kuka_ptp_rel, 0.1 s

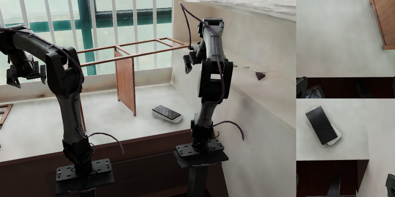R joints -22 60 84 -87 -9 -19, 192 -289 317, 47 -2 -88, -2 -100 1, 90. L joints 41 88 100 -84 19 36, 271 405 303, 44 -5 -90, 2 -100 6, 90. Camera -728 187 728, 85 -23 -48, -26 -96 0

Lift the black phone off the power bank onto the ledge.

R: PTP_REL {A1 1.05, A2 -0.39, A3 -1.80, A4 1.60, A5 0.11, A6 0.28}
